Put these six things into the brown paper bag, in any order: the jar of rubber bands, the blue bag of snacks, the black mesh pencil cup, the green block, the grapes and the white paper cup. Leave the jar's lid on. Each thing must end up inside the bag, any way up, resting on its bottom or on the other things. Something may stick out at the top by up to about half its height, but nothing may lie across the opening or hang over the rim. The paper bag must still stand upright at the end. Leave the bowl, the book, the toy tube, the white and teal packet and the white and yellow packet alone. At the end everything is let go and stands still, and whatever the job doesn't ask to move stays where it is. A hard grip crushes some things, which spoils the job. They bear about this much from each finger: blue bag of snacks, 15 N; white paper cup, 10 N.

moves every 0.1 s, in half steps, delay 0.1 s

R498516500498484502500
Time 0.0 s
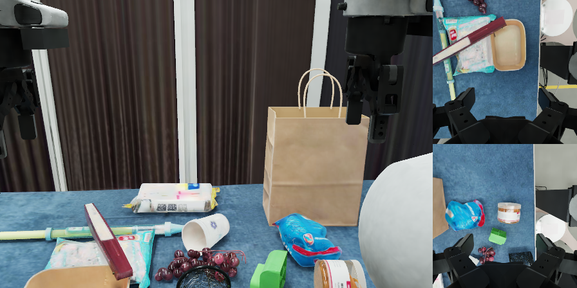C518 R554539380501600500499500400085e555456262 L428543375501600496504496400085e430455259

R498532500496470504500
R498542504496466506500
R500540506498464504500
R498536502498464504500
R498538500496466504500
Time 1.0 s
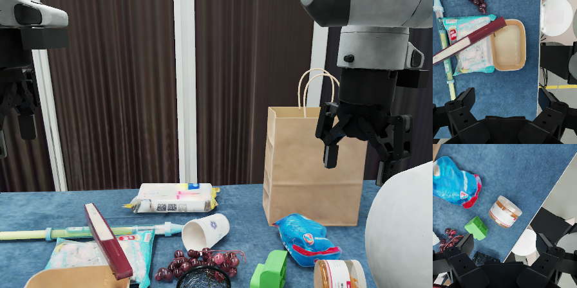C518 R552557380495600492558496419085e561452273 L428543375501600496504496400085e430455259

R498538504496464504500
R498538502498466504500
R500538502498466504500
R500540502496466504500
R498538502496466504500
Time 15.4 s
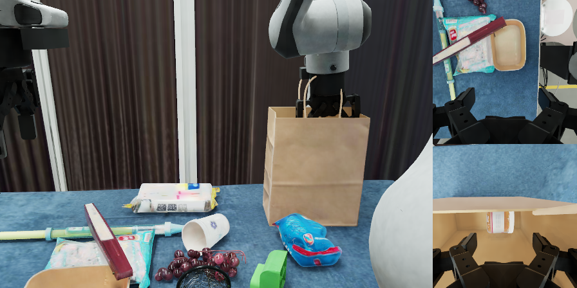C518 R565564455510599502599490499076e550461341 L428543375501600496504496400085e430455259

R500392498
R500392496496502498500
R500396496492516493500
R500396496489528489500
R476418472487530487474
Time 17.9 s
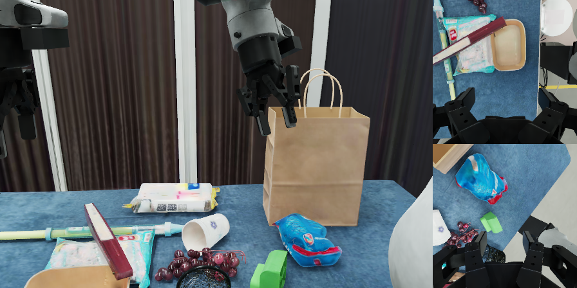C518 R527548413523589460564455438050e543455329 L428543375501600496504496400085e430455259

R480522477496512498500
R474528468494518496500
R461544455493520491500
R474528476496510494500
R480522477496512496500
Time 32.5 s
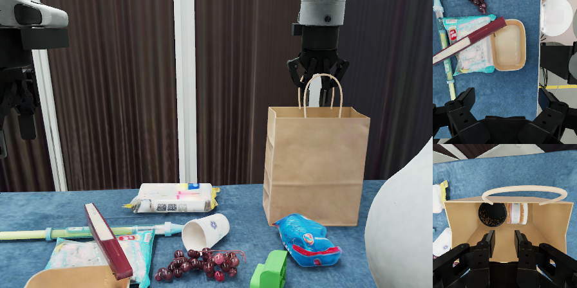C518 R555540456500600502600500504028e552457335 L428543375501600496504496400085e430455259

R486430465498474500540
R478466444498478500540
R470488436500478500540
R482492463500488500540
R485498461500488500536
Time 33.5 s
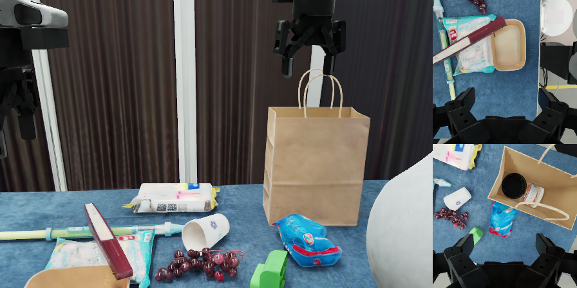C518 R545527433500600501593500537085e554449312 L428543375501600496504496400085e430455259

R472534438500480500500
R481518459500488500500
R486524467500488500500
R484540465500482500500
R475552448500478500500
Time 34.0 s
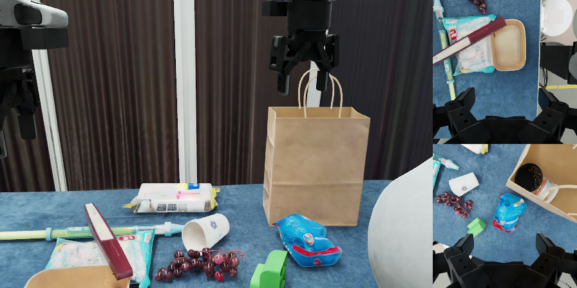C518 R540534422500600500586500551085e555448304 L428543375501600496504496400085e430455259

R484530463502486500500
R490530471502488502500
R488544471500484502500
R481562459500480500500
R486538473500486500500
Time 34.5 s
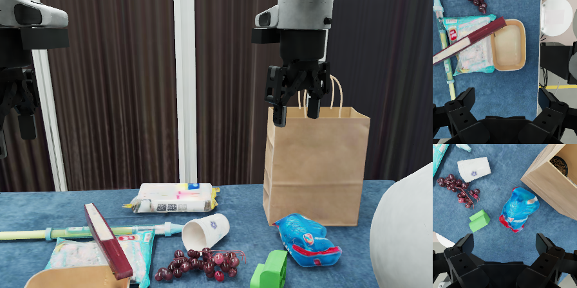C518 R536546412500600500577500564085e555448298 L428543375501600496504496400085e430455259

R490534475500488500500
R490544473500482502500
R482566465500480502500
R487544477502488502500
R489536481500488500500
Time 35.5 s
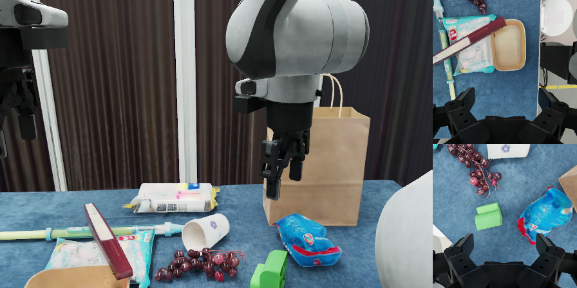C518 R530570398500600500556500583085e555448298 L428543375501600496504496400085e430455259

R484564469500482500500
R489546479500488500500
R495530488500490502500
R493526487500488502500
R491534483500490502500
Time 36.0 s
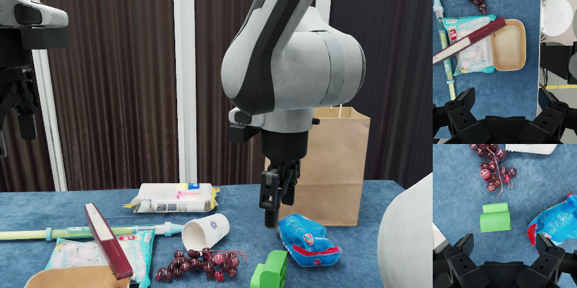C518 R527581392500600500544500590085e554448302 L428543375501600496504496400085e430455259

R493528487500492500500
R494518494
R496516494500496500500
R496514494500496500500
R496514494500494500500
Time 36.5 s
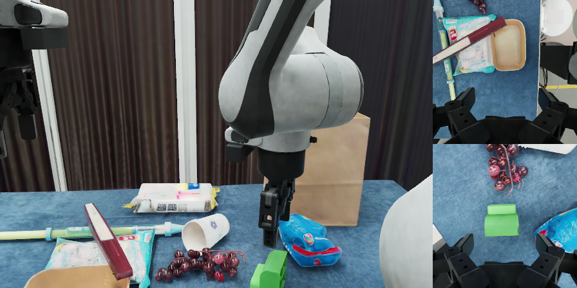C518 R526587389500600500539500592085e553448305 L428543375501600496504496400085e430455259

R496514496
R496514494500496500500
R498510496
R498504498
hold
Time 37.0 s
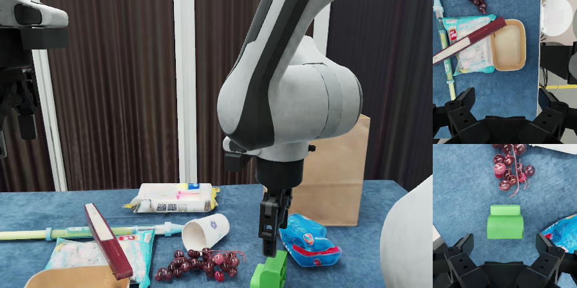C518 R525590388501600500536500593085e552448308 L428543375501600496504496400085e430455259

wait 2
R500524502
R500542502
R502550502
R502536502
R500522500500502502500
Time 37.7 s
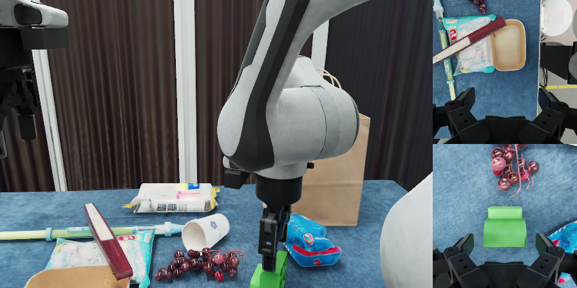C518 R525597388501600500536500593085e549450315 L428543375501600496504496400085e430455259

R500518500
R500518500
R500516500
R498514500
R498514502
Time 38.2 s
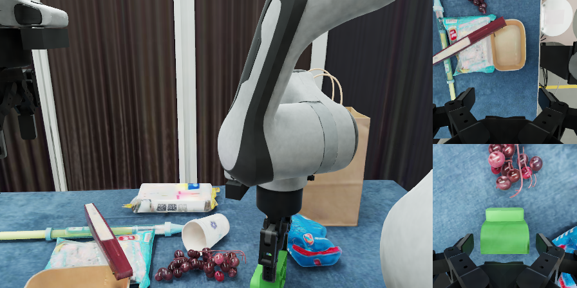C518 R526602388500600500537500593085e547451320 L428543375501600496504496400085e430455259

R498514502
R500510502
R500504500
hold
hold
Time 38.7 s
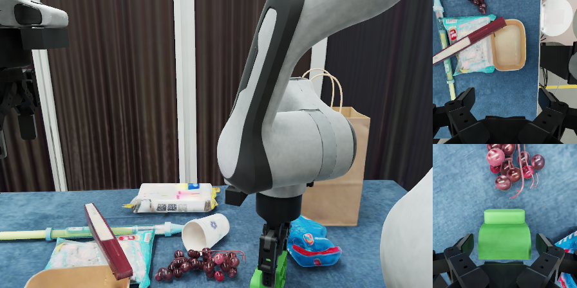C518 R526604388500600500537500593085e546452322 L428543375501600496504496400085e430455259

hold
R500500500500500500460
R500500500500500500460
R500500500500500500460
R500500500500500500460
R500500500500500500460
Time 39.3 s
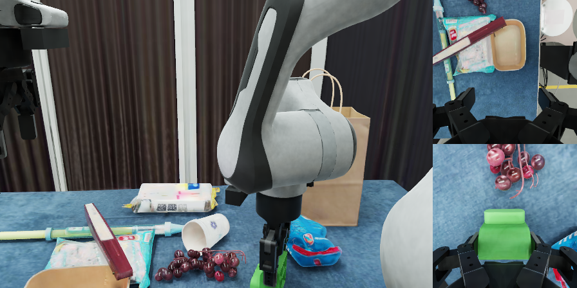C518 R526604388500600500537500593062e546452322 L428543375501600496504496400085e430455259

R500500500500500500460
R500500500500500500460
R500500500500500500460
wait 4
R500462502500506500490
R502424504500512500490
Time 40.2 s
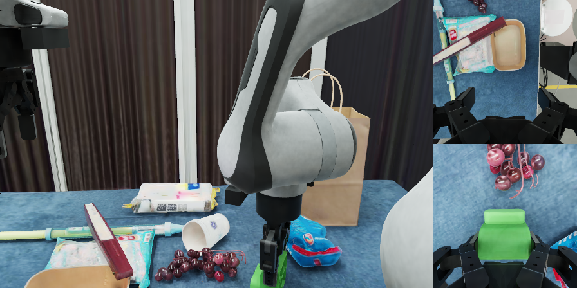C518 R526604388500600500538500593060e547451320 L428543375501600496504496400085e430455259

R507392511500520498490
R515392515498526498490
R517400521498526498490
R517398521498526498490
R515396519500526498490
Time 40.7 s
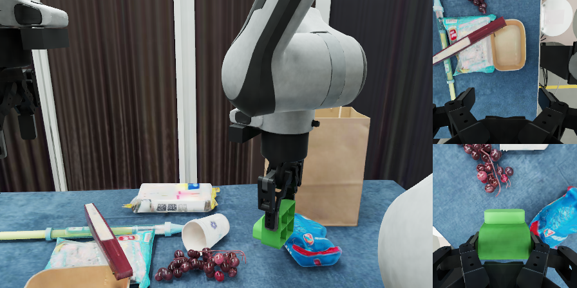C518 R528578393500600500556500583060e555448300 L428543375501600496504496400085e430455259

R517396517500526498490
R517398521500528498490
R517398521498528498490
R520400529498526496490
R524402534498526496490
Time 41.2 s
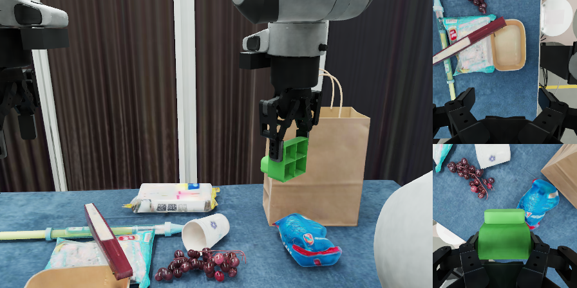C518 R531550399500600501575499566060e558448289 L428543375501600496504496400085e430455259

R529408544500528498490
R533412550500528498490
R540424563498526498490
R543430569498526498490
R540450567498524498490
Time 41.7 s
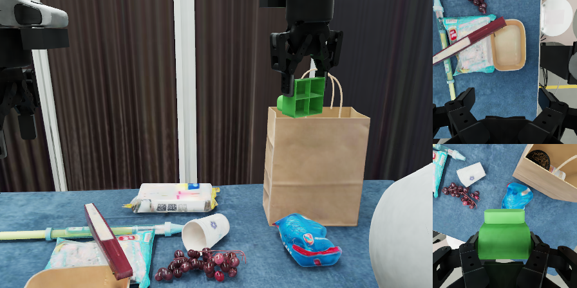C518 R539527412501600501590498544060e557448293 L428543375501600496504496400085e430455259

R534464556498520498490
R533472552498518498490
R522482532500510498490
R526486534500510498490
R529486544500516498490
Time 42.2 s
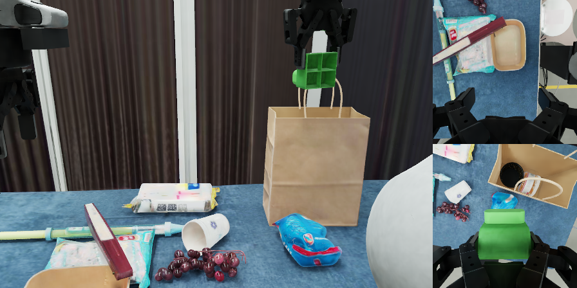C518 R547519425502600500595498530060e555448306 L428543375501600496504496400085e430455259

R542480565500520498490
R526490538498512500490
R520492533498510500490
R527490542500514498490
R540490561500518498490
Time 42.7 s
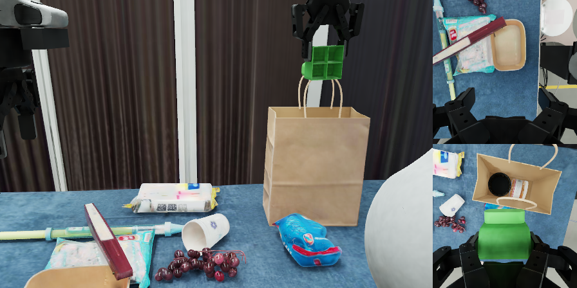C518 R554516437502600500598498517060e554450316 L428543375501600496504496400085e430455259

R525498540498512500490
R514496527498508500490
R516490523500510498490
R522494530500510498490
R518498523498508500490
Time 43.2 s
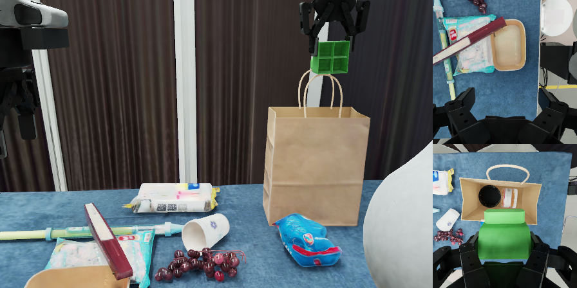C518 R560516447503600500600497507060e554453327 L428543375501600496504496400085e430455259

R511498517498506500490
R509494513
R511496511500504500490
R511498511500506500490
R511498513
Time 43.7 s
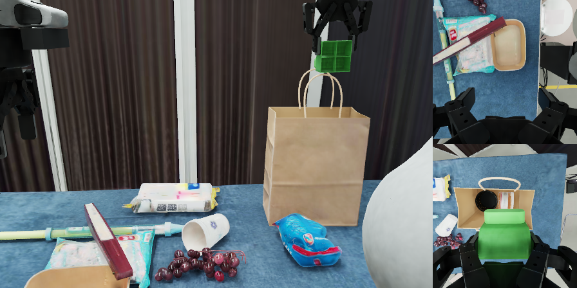C518 R562515451503600499600497503060e554455332 L428543375501600496504496400085e430455259

R509496513500504500490
R506496506
R506498500
hold
hold
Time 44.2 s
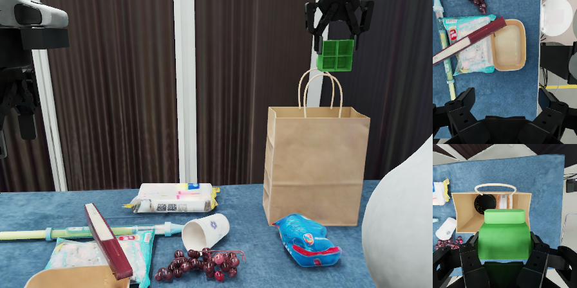C518 R564515453503600500600497501060e554456334 L428543375501600496504496400085e430455259

R502528498
R502558498498502498490
R502574500
R502568502
R502562500
R504564498
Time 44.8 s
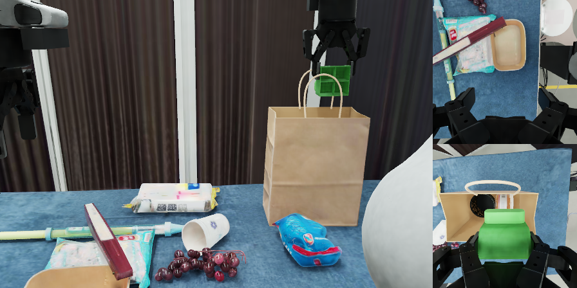C518 R564530453503600498600497500060e554457335 L428543375501600496504496400085e430455259

R502568500
R502568502
R502564502
R504564502
R502566500
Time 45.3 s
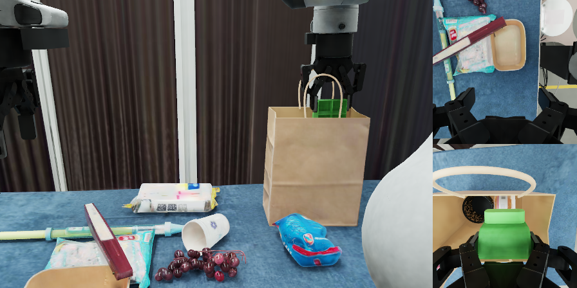C518 R564548453503600498600497500060e554458337 L428543375501600496504496400085e430455259

R500564500
R500566502
R502564502
R502560502
R502536502
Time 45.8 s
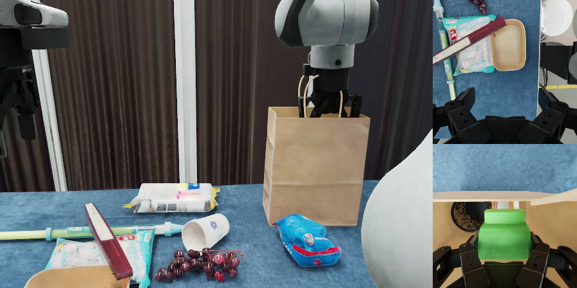C518 R564566453504600498600496500060e554461342 L428543375501600496504496400085e430455259

R502526502
R502524500
R502532500
R500528502
R500518502
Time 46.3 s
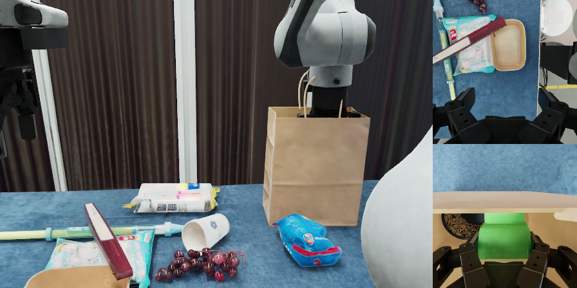C518 R564574453504600498600496500060e554463345 L428543375501600496504496400085e430455259

R502514500
R502514500
R502514500
R500514502
R500512502
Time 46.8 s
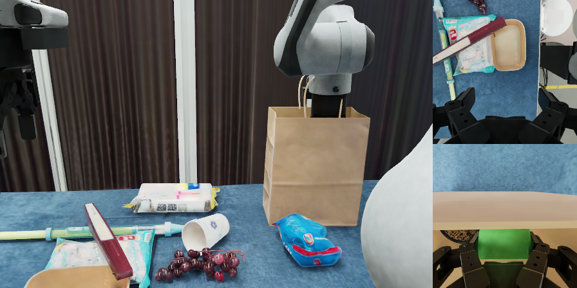C518 R564578453504600499600496500060e554464346 L428543375501600496504496400085e430455259

R502506502500500498514
R502500500500500498514
R502498500500500498514
R500498500500500500508
hold
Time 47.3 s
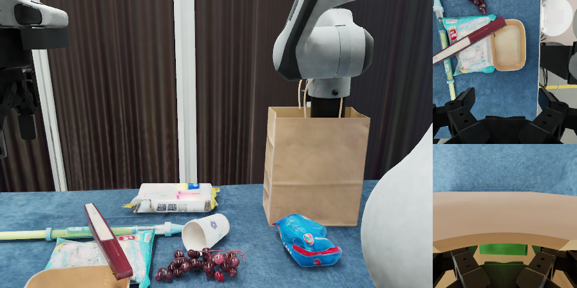C518 R564580453504600499600496500074e554464346 L428543375501600496504496400085e430455259

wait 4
R500454500
R502408500
R500376498
R500386496
R500402500
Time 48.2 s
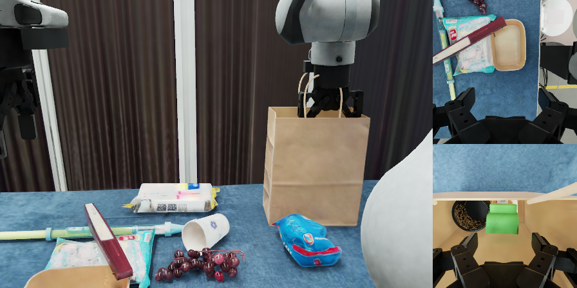C518 R564560453504600499600496500074e554460340 L428543375501600496504496400085e430455259

R500400502
R500392500500502504500
R498392500501504510500
R478414476501504514494
R457432453501502514494
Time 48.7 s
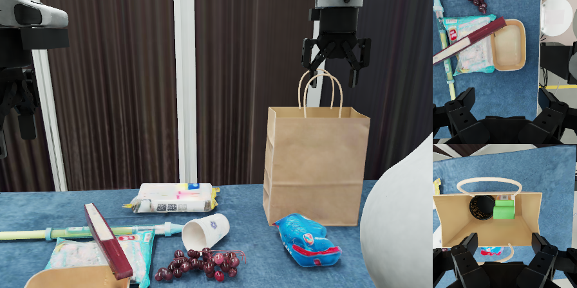C518 R563532452500600500600500498074e555456333 L428543375501600496504496400085e430455259

R444470440501502510494
R448494444501504508500
R453512449499504508500
R472508472502502506500
R470506470502502506500
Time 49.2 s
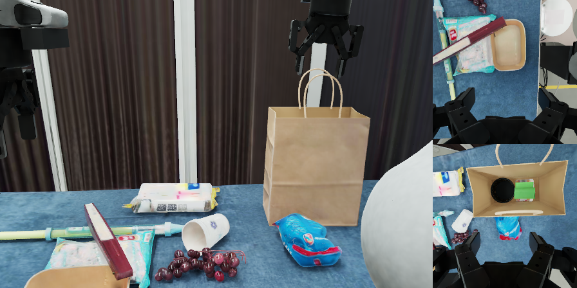C518 R551526439491600500599509495068e555451319 L428543375501600496504496400085e430455259

R462514461501502508500
R449522447501502508500
R468512468504502504500
R474520472504502506500
R468532468501504508500
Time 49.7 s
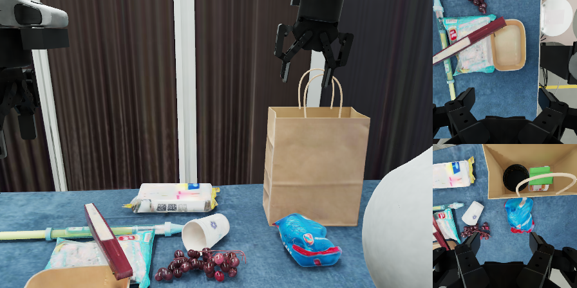C518 R542528429486599501599514494068e554448309 L428543375501600496504496400085e430455259

R457542453501504510500
R470522472502502506500
R478526476502502506500
R474540474501502508500
R462556461503502508500
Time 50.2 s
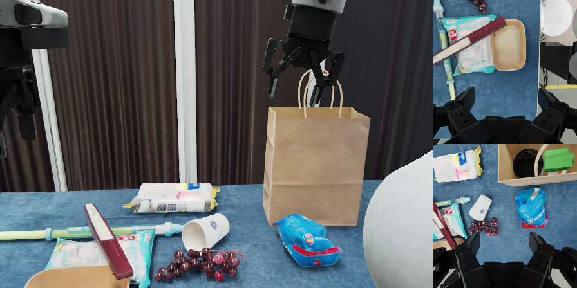C518 R534536420480598501598520491068e555448303 L428543375501600496504496400085e430455259

R476532476504502506500
R479530481502502506500
R477542478501504508500
R468564468501502508500
R479540479504502506500
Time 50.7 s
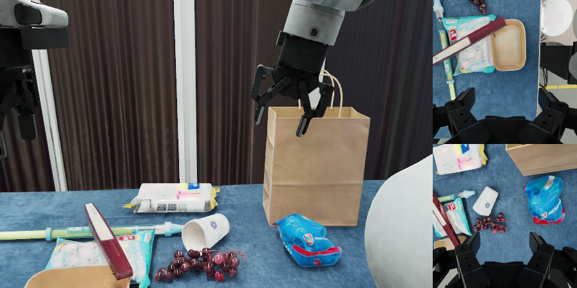C518 R527549413474597503596526489068e555448299 L428543375501600496504496400085e430455259

R483532485502502506500
R481544483501502508500
R474568472501502510500
R483544485504502506500
R485536489504502506500
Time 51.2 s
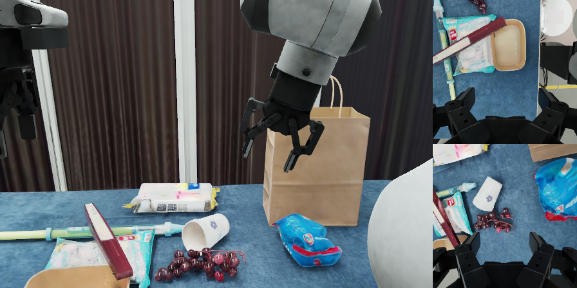C518 R522561406469595504594532487068e554448299 L428543375501600496504496400085e430455259

R479544485501502508500
R474568472501502508500
R485544487
R485536489504502506500
R479544485501504510500
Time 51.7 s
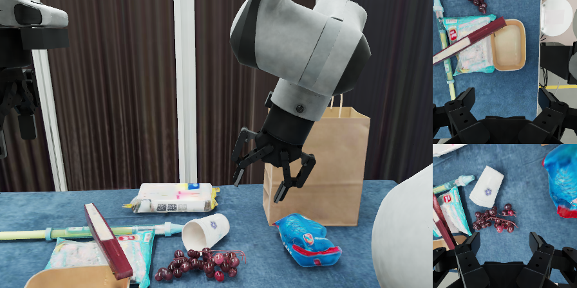C518 R517573402464593505592537486068e553448303 L428543375501600496504496400085e430455259

R478566474501504508500
R485546487
R486528493504502504500
R489524491502502506500
R491534487
